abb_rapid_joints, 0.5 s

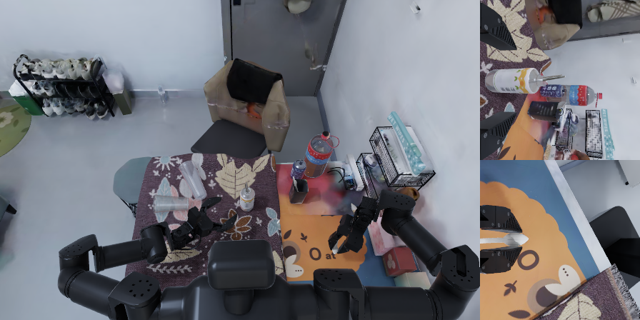R joints -46 -100 64 -109 -2 -48 78, 234 -396 113, -22 14 -97, 51 86 1, 23. L joints -61 68 -103 -125 55 -12 18, 411 23 146, 63 -73 -26, -76 -65 0, 95. Camera -90 5 1245, 55 -2 -83, -3 -100 1
T_ROB_R: MoveAbsJ [-45.9,-99.9,63.8,-109.2,-1.6,-48.4,77.9], vmax, fine, tool0;
T_ROB_R: g_MoveTo 23.1;
T_ROB_L: MoveAbsJ [-61.0,67.6,-102.8,-125.4,55.3,-11.6,17.5], vmax, fine, tool0;
T_ROB_L: g_MoveTo 94.8;

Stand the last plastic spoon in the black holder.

T_ROB_R: MoveAbsJ [-45.3,-100.1,62.2,-104.4,-20.7,-36.3,84.6], vmax, fine, tool0;
T_ROB_R: g_MoveTo 0.0;
T_ROB_L: g_MoveTo 95.0;
